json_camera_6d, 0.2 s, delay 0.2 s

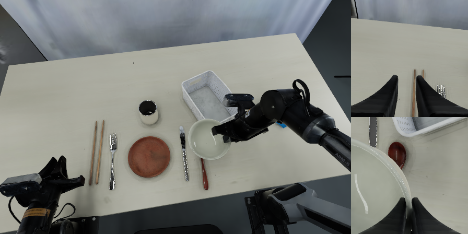R 157 63 610, -28 42 86, 95 -1 31, 4. L -317 121 547, -13 -69 71, 98 -18 1, 16. Camera 718, 0 -46 -89
{"right": {"position": [0.157, 0.063, 0.610], "rotation": [-0.140, -0.908, 0.395, 0.950, -0.010, 0.313], "gripper": 0.004}, "left": {"position": [-0.317, 0.121, 0.547], "rotation": [-0.121, -0.698, -0.706, 0.984, -0.178, 0.007], "gripper": 0.016}}

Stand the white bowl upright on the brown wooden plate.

{"right": {"position": [0.020, 0.053, 0.628], "rotation": [-0.564, -0.726, 0.393, 0.800, -0.363, 0.478], "gripper": 0.000}, "left": {"position": [-0.317, 0.121, 0.547], "rotation": [-0.121, -0.697, -0.707, 0.984, -0.177, 0.007], "gripper": 0.017}}
